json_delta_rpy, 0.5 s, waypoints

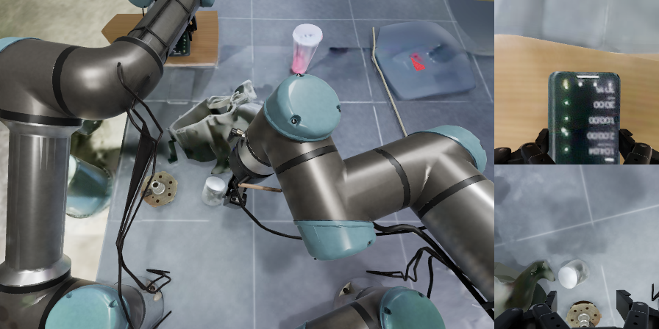R 259 35 214, 6 30 -95, -98 22 1, 70. L 854 250 27, 0 0 -100, -8 100 0, 78. Camera 72 2 749, 38 0 -92, 1 -100 0

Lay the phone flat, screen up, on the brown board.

{"right": {"position": {"x": -0.4, "y": 0.3, "z": -0.3}, "rotation": {"roll": -0.3, "pitch": 0.0, "yaw": -0.1}}, "left": {"position": {"x": 0.0, "y": 0.0, "z": -13.0}, "rotation": {"roll": -0.1, "pitch": -0.2, "yaw": -0.4}, "grip": 0.44}}
